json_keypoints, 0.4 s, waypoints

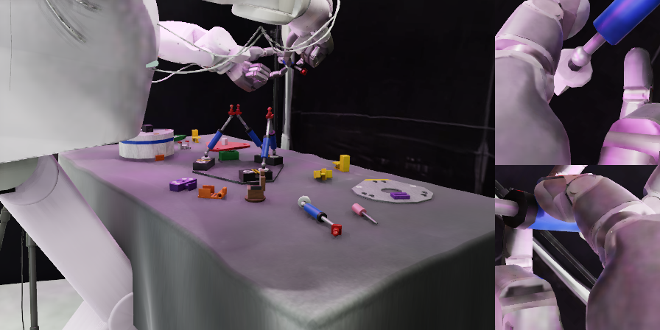R 629 42 272, -9 66 -74, -97 11 22, 12, tips -45 -87 191, -45 -108 193, -27 -78 95, -8 -80 90, 11 -87 79. L 632 81 280, 75 -63 19, 36 15 -92, 33, tips -51 74 194, -51 118 194, -30 81 94, -8 84 90, 10 90 79. Camera -225 -891 267, 58 78 -22, 80 -60 0
{"right": {"points": [640.7, -37.6, 361.6, 645.1, 40.2, 268.9, 613.7, 43.8, 276.1], "thumb": [-45.2, -87.5, 191.3], "index": [-45.1, -107.6, 192.6], "middle": [-26.8, -78.5, 95.3], "ring": [-7.7, -80.5, 89.6], "little": [11.1, -87.3, 79.4]}, "left": {"points": [542.1, 157.7, 256.6, 641.5, 85.4, 255.3, 622.3, 77.6, 304.0], "thumb": [-51.3, 74.0, 193.9], "index": [-50.6, 117.7, 194.4], "middle": [-29.5, 81.2, 93.8], "ring": [-7.7, 83.8, 90.0], "little": [9.9, 89.6, 79.0]}}

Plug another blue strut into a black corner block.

{"right": {"points": [640.7, -37.6, 361.8, 639.1, 40.8, 270.4, 619.7, 43.0, 274.8], "thumb": [-45.3, -87.3, 191.4], "index": [-45.1, -107.4, 192.5]}, "left": {"points": [546.2, 152.6, 257.5, 645.3, 80.1, 256.4, 626.6, 72.5, 304.3], "thumb": [-51.4, 73.9, 194.0], "index": [-50.5, 117.5, 194.4]}}
